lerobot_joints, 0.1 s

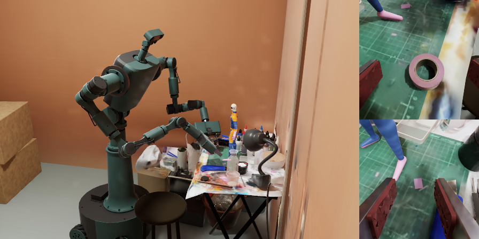R joints 159 -93 33 79 13 -61 -153, 727 -67 75, 60 42 -68, 57 -82 0, 32. L joints -123 -89 139 -109 -10 61 7, 641 68 51, 42 -64 -64, -84 -54 -1, 75. Base. Camera 1143 -1615 844, -36 87 -34, 92 38 0
{"right_j1.pos": 159.2, "right_j2.pos": -93.1, "right_j3.pos": 33.5, "right_j4.pos": 79.0, "right_j5.pos": 12.8, "right_j6.pos": -60.9, "right_j7.pos": -153.4, "right_grip.pos": 38, "left_j1.pos": -122.9, "left_j2.pos": -88.8, "left_j3.pos": 139.4, "left_j4.pos": -109.4, "left_j5.pos": -9.6, "left_j6.pos": 61.4, "left_j7.pos": 6.8, "left_grip.pos": 87, "forward.pos": 0.0, "left.pos": 0.0, "turn_left.pos": 0.0}

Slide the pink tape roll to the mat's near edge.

{"right_j1.pos": 159.2, "right_j2.pos": -93.1, "right_j3.pos": 33.5, "right_j4.pos": 79.0, "right_j5.pos": 12.8, "right_j6.pos": -60.9, "right_j7.pos": -153.4, "right_grip.pos": 37, "left_j1.pos": -122.9, "left_j2.pos": -89.5, "left_j3.pos": 139.5, "left_j4.pos": -107.0, "left_j5.pos": -9.7, "left_j6.pos": 59.7, "left_j7.pos": 7.6, "left_grip.pos": 80, "forward.pos": -0.2, "left.pos": 0.1, "turn_left.pos": 0.0}
